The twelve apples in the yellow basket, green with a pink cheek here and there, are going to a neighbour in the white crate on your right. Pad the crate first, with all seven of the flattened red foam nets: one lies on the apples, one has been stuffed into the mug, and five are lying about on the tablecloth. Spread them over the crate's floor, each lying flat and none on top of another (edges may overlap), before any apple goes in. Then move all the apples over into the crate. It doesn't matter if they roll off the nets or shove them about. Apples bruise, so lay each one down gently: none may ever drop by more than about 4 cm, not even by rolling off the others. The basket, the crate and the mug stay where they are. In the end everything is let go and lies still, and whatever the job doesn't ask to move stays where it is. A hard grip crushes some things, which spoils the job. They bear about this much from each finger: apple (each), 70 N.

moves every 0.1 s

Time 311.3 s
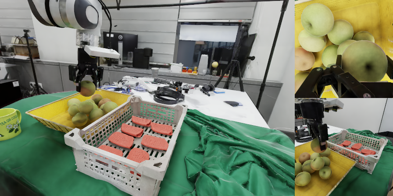C519 R440547395490599492444488418070e437415302

R518489453501500504490
R514490460502500503490
R517490460502501503490
R519490460502501504490
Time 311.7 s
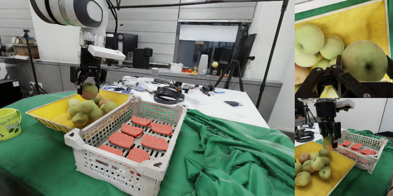C519 R446547385487599491443485419070e437412296

R523491457502501504490
R520492464502500503490
R522493463502501503490
R522494463502501503490
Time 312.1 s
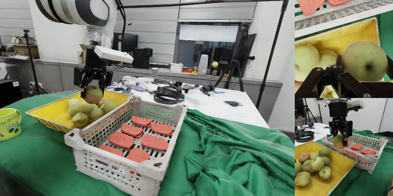C519 R454547375485598490442483421070e437410291

R525494459501501504490
R520494466502500503490
R520497465502501503490
R519501464502501504490
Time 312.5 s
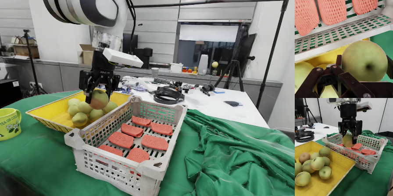C519 R461548366482598489441480422070e437409288

R520504460501501504490
R516503467502501504490
R514507467502502504490
R512511466502502504490
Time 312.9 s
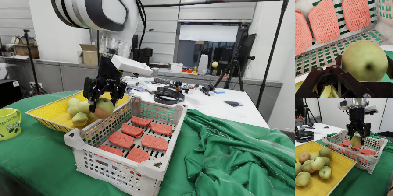C519 R467551356478597487440476424070e439408286

R509511471502501503490
R508518472502501504490
R507525474503502504490
R505522481503502503490
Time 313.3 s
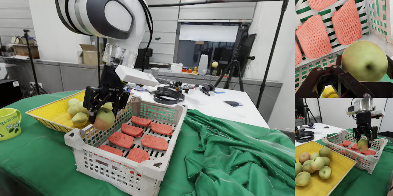C519 R470556346474595485440472425070e441409286

R503527485504502502490
R501527489504501502490
R500526491504501502490
R501519494504501501490
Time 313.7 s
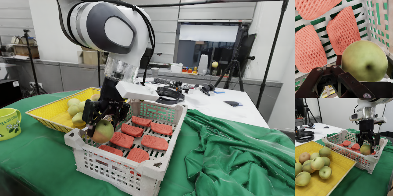C519 R469564342471594484440469426070e445411289

R500517498504501500490
R499515501504501500490
R498513502504500500490
R498512503504500499490
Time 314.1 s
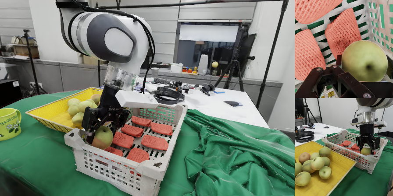C519 R469568341471594484440469427070e448413291

R498511504505500499490
R498509505505500499490
R498509504505500499490
R498509504504500499490
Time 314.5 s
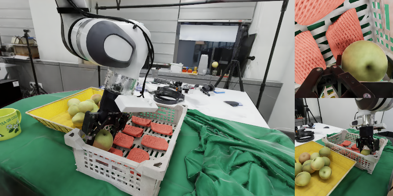C519 R469571341471594484439469427070e450414293

R498508504504500499490
R498505504504500499490
R499503504504500499490
R500501505504500499490
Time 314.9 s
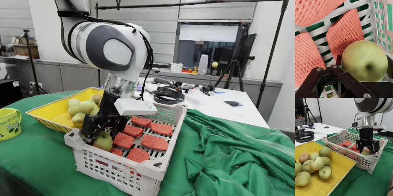C519 R468573341471594484439469427070e451415294

R500500505504500499490
R500500505504500499490
R499500503504500499490
hold
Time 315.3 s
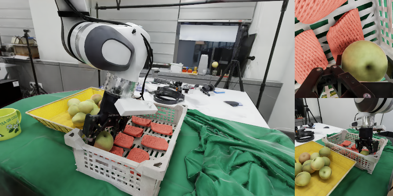C519 R469573343471595487439471426070e450415294

R498500499
R499499498
R500498499
R500497499
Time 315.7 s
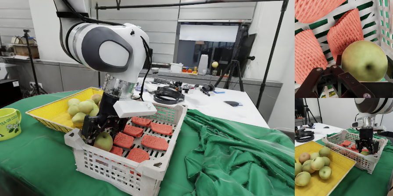C519 R468573343471595488439472426070e450415294

R500497499
R500497499
R500497499
R500498499
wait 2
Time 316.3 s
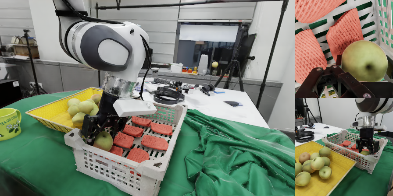C519 R468573342472595488439473426070e450414293

hold
hold
hold
R500500500500500501514
R500500500500500501511
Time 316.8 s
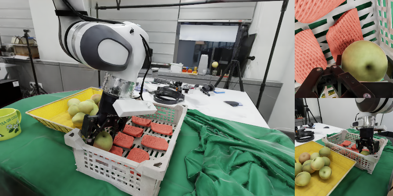C519 R468573342472595488439473426072e450414293

R500500500500500501511
R500500500499500501507
hold
hold
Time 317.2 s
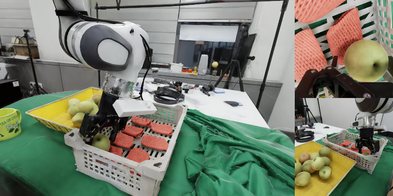C519 R468573342472595488439473426081e450414293

hold
hold
hold
hold
